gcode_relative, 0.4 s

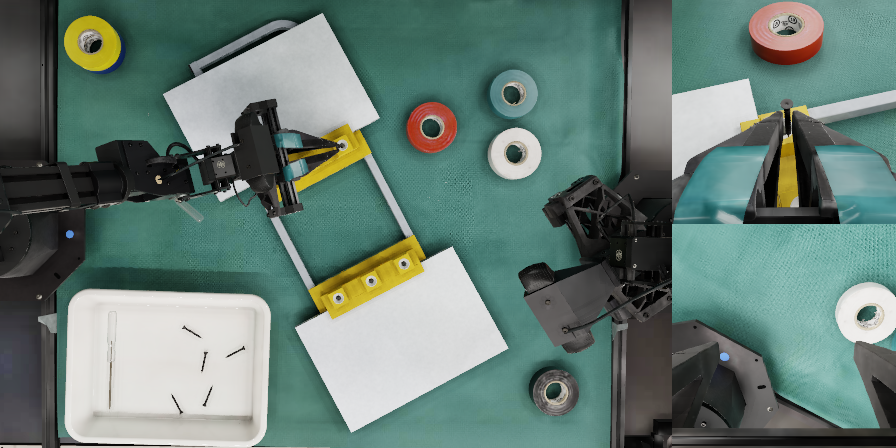R 1 -267 220, -1 6 -100, 83 56 2, 70. L 122 17 78, 24 -90 -38, -97 -26 0, 4. Camera 33 20 884, -2 -2 -100, 2 -100 2

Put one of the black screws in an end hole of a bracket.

T1 G91 G1 X0.0 Y0.0 Z0.0 A0.0 B0.0 C0.0 S69.7
T2 G91 G1 X0.4 Y-1.2 Z-8.8 A0.0 B0.0 C0.0 S0.0
